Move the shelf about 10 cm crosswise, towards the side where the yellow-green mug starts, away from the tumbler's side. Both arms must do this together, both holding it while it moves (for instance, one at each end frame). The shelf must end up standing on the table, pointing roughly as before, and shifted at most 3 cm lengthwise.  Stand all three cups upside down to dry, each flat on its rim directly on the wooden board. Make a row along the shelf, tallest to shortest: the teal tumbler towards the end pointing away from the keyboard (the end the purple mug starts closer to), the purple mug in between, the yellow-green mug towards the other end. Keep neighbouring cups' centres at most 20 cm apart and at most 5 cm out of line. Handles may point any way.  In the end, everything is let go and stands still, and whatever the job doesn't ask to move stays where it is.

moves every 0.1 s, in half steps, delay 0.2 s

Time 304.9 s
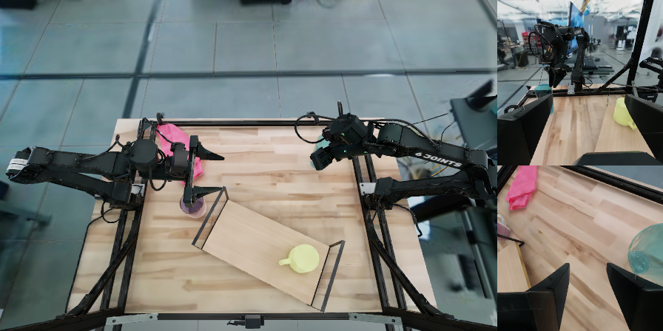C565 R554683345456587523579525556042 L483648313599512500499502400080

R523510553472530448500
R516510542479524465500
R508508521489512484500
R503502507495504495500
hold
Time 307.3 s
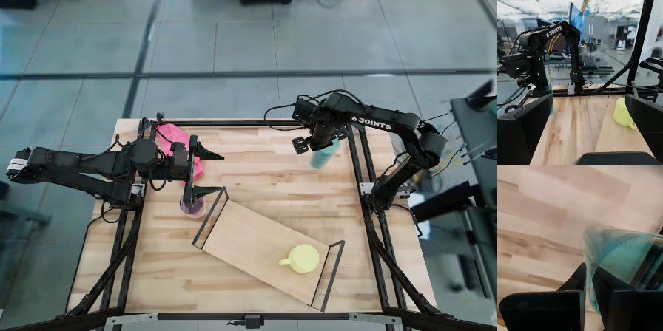C565 R560700358508600502594492532006 L483648313599512500500502400080

R500500500500500500495
hold
R500498498
R500494500
R495478493501502506496
R491462487500504512496
R470450459499510535496
R451444436497514556495
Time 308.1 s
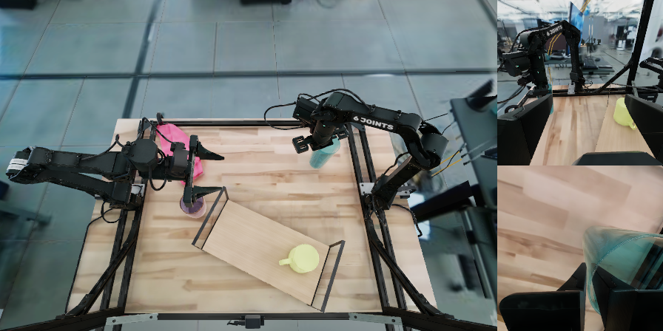C565 R560697358505600502595495532006 L483648313599512500500502400080

R433440417494514573496
R428442412491514579495
R423434411488510582496
R422426413486506584496
R425414419484504583496
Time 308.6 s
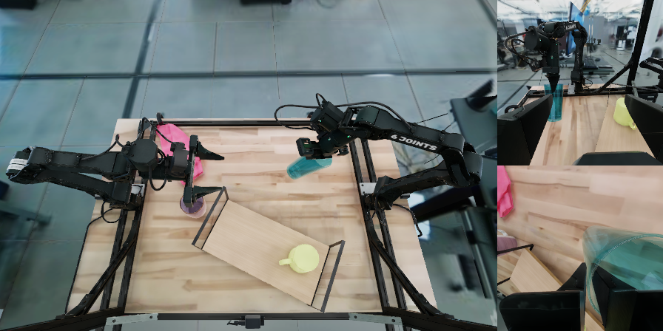C565 R544681338447585500583552518006 L483648313599512500500502400080

R430408424480502583496
R438396435475504582496
R446390441473504581496
R461388455468508576496
R473390467465510572496
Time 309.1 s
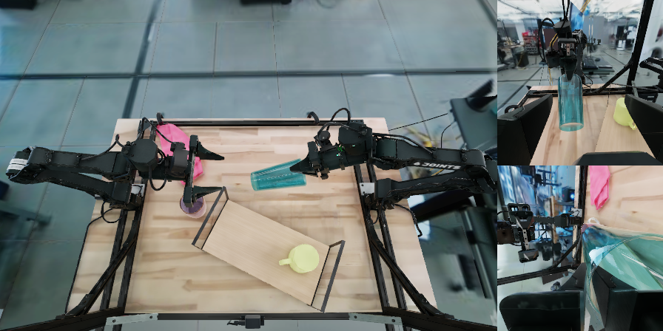C565 R528661322407535493535593505006 L483648313599512500500502400080

R488418482470508555496
R498444490477506539496
R501476496487504519496
R500490498493502507496
hold
